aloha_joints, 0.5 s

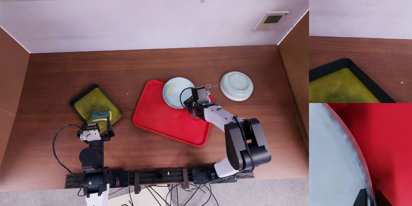R joints 10 99 45 -9 -3 67, 358 -172 30, 44 13 -89, -72 -54 -44, 4. L joints 5 1 0 -5 0 0, 245 272 183, 99 10 -10, 10 -100 -1, 96. Camera 29 26 908, 37 -1 -93, -4 -100 0
[0.094, 0.011, 0.004, -0.094, 0.004, -0.005, 1.00, 0.176, 1.721, 0.785, -0.159, -0.049, 1.168, 0.04]

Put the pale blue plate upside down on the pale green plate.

[0.094, 0.011, 0.004, -0.094, 0.004, -0.005, 1.00, 0.194, 1.698, 0.979, -0.437, 0.091, 0.930, 0.00]
